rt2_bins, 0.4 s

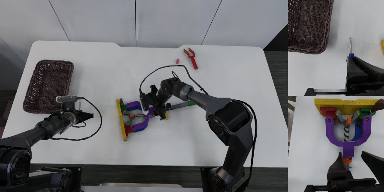R 301 -49 75, -4 25 -97, 97 26 2, 61. L 265 292 78, 42 3 -91, 9 -100 1, 13. Camera -9 15 903, 41 -3 -91, -1 -100 3

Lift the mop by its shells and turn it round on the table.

0 127 131 115 129 129 128 97 128 128 128 128 128 128 255
